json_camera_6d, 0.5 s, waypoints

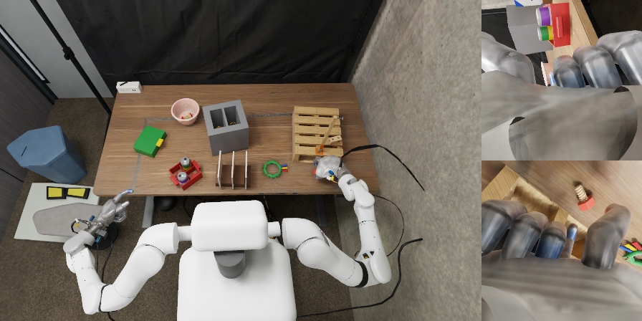R 384 51 1432, -16 39 91, -16 90 -41, 49, tips -51 -140 220, -55 -210 221, -19 -163 137, 2 -167 131, 22 -172 125. L -498 180 1289, 96 -28 6, -16 -35 92, 91, tips -54 115 214, -58 225 215, -11 152 136, 10 155 132, 31 158 127. Camera 1350, -1 -46 -89
{"right": {"position": [0.384, 0.051, 1.432], "rotation": [0.974, 0.212, 0.078, -0.162, 0.898, -0.410], "gripper": 0.049, "thumb": [-0.051, -0.140, 0.220], "index": [-0.055, -0.210, 0.221], "middle": [-0.019, -0.163, 0.137], "ring": [0.002, -0.167, 0.131], "little": [0.022, -0.172, 0.125]}, "left": {"position": [-0.498, 0.180, 1.289], "rotation": [0.234, 0.893, 0.384, -0.160, -0.355, 0.921], "gripper": 0.091, "thumb": [-0.054, 0.115, 0.214], "index": [-0.058, 0.225, 0.215], "middle": [-0.011, 0.152, 0.136], "ring": [0.010, 0.155, 0.132], "little": [0.031, 0.158, 0.127]}}

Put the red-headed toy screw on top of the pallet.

{"right": {"position": [0.386, 0.058, 1.463], "rotation": [0.969, 0.237, 0.069, -0.191, 0.896, -0.400], "gripper": 0.043, "thumb": [-0.051, -0.143, 0.219], "index": [-0.054, -0.207, 0.221], "middle": [-0.019, -0.163, 0.137], "ring": [0.001, -0.167, 0.131], "little": [0.022, -0.172, 0.125]}, "left": {"position": [-0.497, 0.180, 1.289], "rotation": [0.233, 0.893, 0.384, -0.159, -0.355, 0.921], "gripper": 0.092, "thumb": [-0.054, 0.116, 0.214], "index": [-0.058, 0.225, 0.215], "middle": [-0.011, 0.152, 0.136], "ring": [0.010, 0.155, 0.132], "little": [0.031, 0.158, 0.127]}}
